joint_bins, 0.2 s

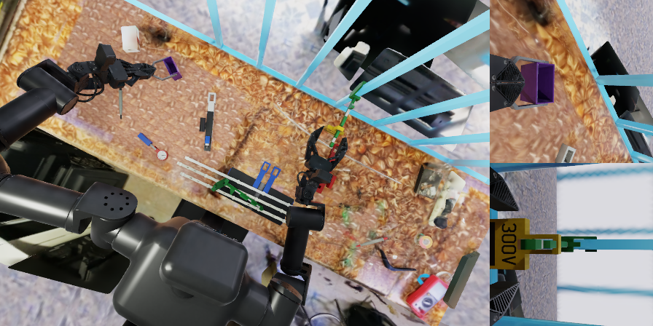R joints 7 -23 13 -120 -20 15 -18, 547 -194 134, 99 7 -9, 8 -100 0, 85. L joints -38 107 -73 -100 74 -5 -29, 399 501 92, 62 -38 -69, -53 -85 -1, 0. Camera 295 32 996, -1 -1 -100, 52 -86 0

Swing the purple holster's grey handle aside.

128 128 128 128 128 128 128 109 128 128 128 128 128 128 128 0
